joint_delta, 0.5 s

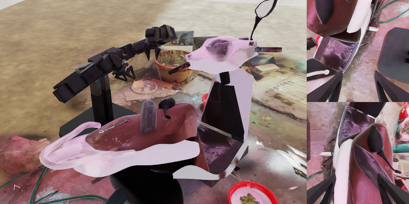R joints -113 59 74 -101 -101 46 81, 495 -211 968, 44 43 -79, 87 -2 49, 71. L joints 116 -43 -71 115 111 2 -88, 441 96 962, 29 -36 -88, -94 -25 -21, 54. Torso joints 229. Base. Camera 1412 -1274 1757, -48 67 -56, 82 58 0

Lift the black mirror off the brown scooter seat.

R452507563503506506461499 L580530417434554432493501 B500500500
